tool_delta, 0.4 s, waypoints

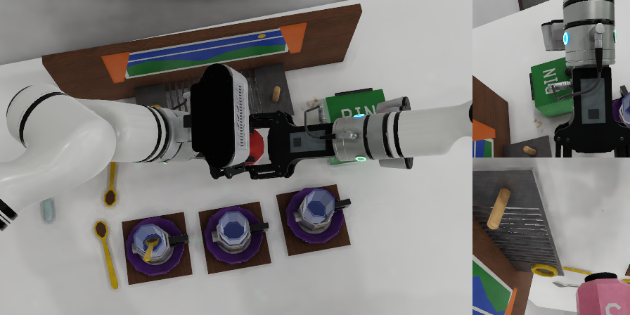R 15 791 254, -86 50 9, 2 20 -98, 52. L 10 740 242, 49 84 22, 2 24 -97, 31. Camera 929, 0 96 29, 100 0 0

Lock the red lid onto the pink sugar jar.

R500500500500500500459 L497501504500499500469
